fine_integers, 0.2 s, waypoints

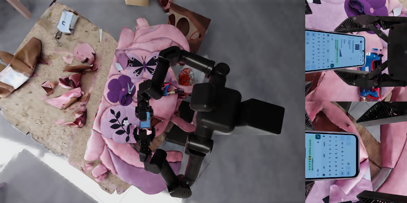R 368 158 252, -15 36 -92, 94 35 -1, 77. L 348 225 279, 24 -64 -73, -93 -36 1, 98. Camera 275 256 1536, 6 -17 -98, -95 -31 0
36830,15822,25215,-15928,-22896,-3083,7694,34813,22512,27936,21268,-14615,8386,9835

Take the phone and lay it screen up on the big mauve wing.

36847,15804,25224,-15924,-22893,-3077,3538,34985,20950,26292,21193,-14563,8389,9516
